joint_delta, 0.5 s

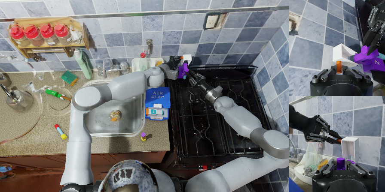R joints 23 23 -95 84 92 32 -20, 653 -299 157, 82 57 -4, 57 -82 0, 22. L joints 147 88 -95 -66 -48 22 0, 715 -260 207, 69 -59 -42, -52 0 -85, 16. Camera 21 -42 1143, 43 1 -90, -3 -100 -2

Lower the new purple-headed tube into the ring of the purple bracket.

R497500500500499502498521 L500500500500500500500484
